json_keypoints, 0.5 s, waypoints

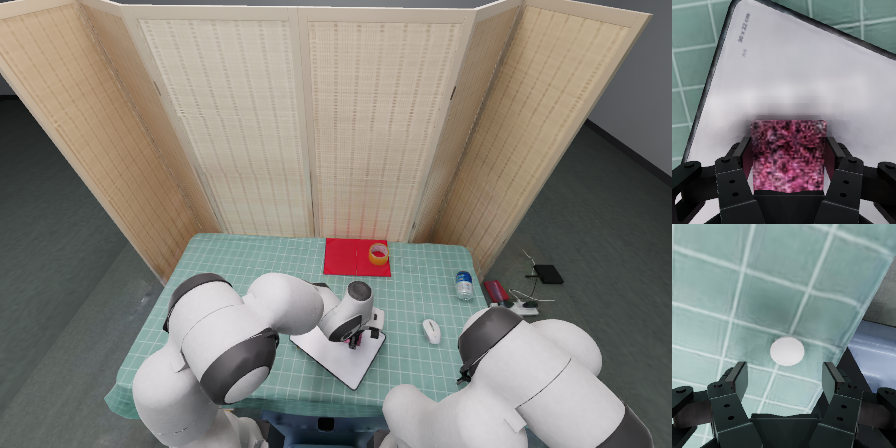R 181 -475 28, -8 26 -96, -96 -28 1, 58. L 330 -97 70, 0 -1 -100, -99 16 -1, 53. Camera -61 -51 1063, 69 4 -72, 7 -100 0
{"right": {"points": [191.2, -506.2, 143.8, 218.8, -464.1, 28.0, 143.7, -486.3, 28.5]}, "left": {"points": [329.5, -95.7, 190.4, 294.1, -91.1, 70.2, 366.0, -102.9, 70.6]}}

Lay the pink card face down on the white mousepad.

{"right": {"points": [188.9, -511.8, 139.1, 216.4, -469.7, 23.3, 141.6, -493.3, 23.5]}, "left": {"points": [329.9, -94.0, 189.8, 297.8, -89.7, 69.9, 360.7, -99.9, 69.6]}}
